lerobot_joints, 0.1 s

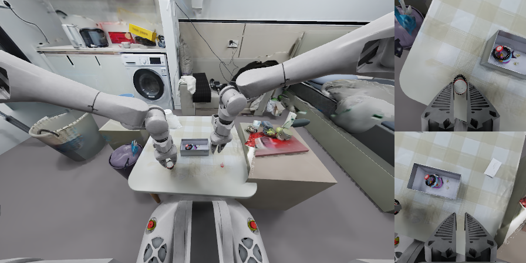R joints 66 -34 -130 -111 165 -29 -50, 447 -83 104, 12 3 -99, 25 -97 0, 26. L joints -65 51 140 -130 -169 -7 58, 396 180 54, 11 4 -99, 34 -94 0, 40. Base. Camera 45 24 603, 75 0 -66, 0 -100 0
{"right_j1.pos": 66.0, "right_j2.pos": -34.1, "right_j3.pos": -129.9, "right_j4.pos": -110.5, "right_j5.pos": 165.0, "right_j6.pos": -29.0, "right_j7.pos": -50.3, "right_grip.pos": 22, "left_j1.pos": -65.4, "left_j2.pos": 51.0, "left_j3.pos": 140.0, "left_j4.pos": -130.3, "left_j5.pos": -169.3, "left_j6.pos": -7.4, "left_j7.pos": 57.9, "left_grip.pos": 33, "forward.pos": 0.0, "left.pos": 0.0, "turn_left.pos": 0.0}

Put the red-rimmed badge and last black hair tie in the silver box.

{"right_j1.pos": 67.7, "right_j2.pos": -38.4, "right_j3.pos": -131.8, "right_j4.pos": -116.0, "right_j5.pos": 163.2, "right_j6.pos": -27.7, "right_j7.pos": -50.5, "right_grip.pos": 23, "left_j1.pos": -68.5, "left_j2.pos": 52.5, "left_j3.pos": 140.4, "left_j4.pos": -131.4, "left_j5.pos": -168.5, "left_j6.pos": -2.9, "left_j7.pos": 58.6, "left_grip.pos": 30, "forward.pos": 0.0, "left.pos": 0.2, "turn_left.pos": 0.0}
